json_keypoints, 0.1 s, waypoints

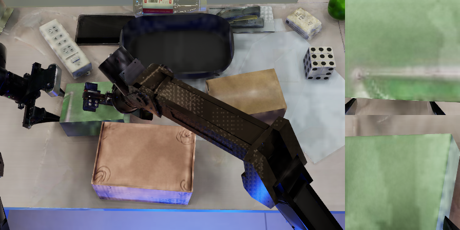R 428 129 78, 30 47 -83, -1 -87 -50, 88. L 468 254 47, -7 -64 -76, -100 9 2, 66. Camera 1 0 851, 45 -1 -89, -11 -99 -4
{"right": {"points": [391.5, 72.1, 177.6, 428.2, 175.7, 105.4, 427.4, 82.4, 51.5]}, "left": {"points": [476.6, 330.7, 138.3, 424.8, 257.2, 47.9, 510.8, 249.9, 45.8]}}

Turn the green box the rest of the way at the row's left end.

{"right": {"points": [388.5, 93.8, 174.8, 415.6, 211.3, 122.3, 429.1, 128.5, 54.6]}, "left": {"points": [475.5, 309.1, 128.7, 421.4, 222.0, 53.0, 506.5, 213.9, 49.9]}}
